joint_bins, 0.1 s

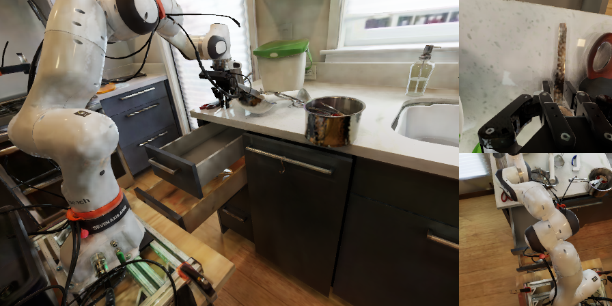R joints 19 35 -7 -85 9 119 2, 686 176 14, -3 6 -100, -10 99 6, 22. Camera -87 -569 366, 62 61 -50, 64 -76 -13

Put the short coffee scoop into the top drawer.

128 128 128 128 128 128 128 67
